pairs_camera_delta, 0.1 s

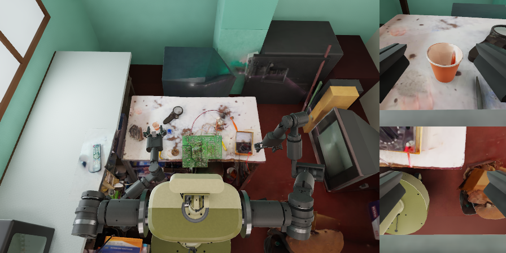R 440 144 1348, -1 49 87, 100 1 1, 78. L -226 5 1505, -10 -65 75, 99 -9 5, 68. Camera 1375, 1 -49 -87

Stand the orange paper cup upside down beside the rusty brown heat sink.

L: position x=+2 y=+0 z=+8 grip=-9
